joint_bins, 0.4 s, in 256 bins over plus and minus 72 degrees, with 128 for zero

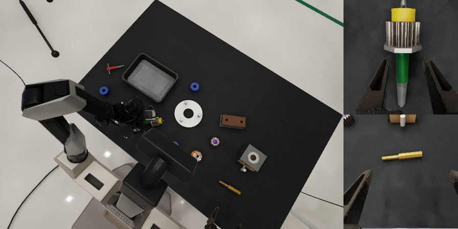R joints -2 2 0 0 -2 0, 143 -332 131, 88 -1 -48, -1 -100 0, 97. L joints -38 80 -31 -13 7 21, 258 155 53, 32 -37 -87, -76 -65 0, 38. Camera 208 -21 855, 18 13 -98, 59 -80 0

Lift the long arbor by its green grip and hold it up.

128 128 128 128 128 128 255 129 128 128 128 127 128 99
